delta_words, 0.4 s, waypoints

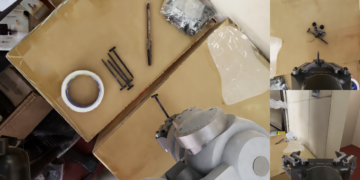R 491 540 -181, -24 28 93, 97 -1 25, 102. L 115 604 -84, -1 100 2, -84 0 -54, 3. Camera 720, 7 100 -4, 100 -7 0

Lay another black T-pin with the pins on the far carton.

L left 88 down 47 away 105 tipnear 1 ccw 6 close 3
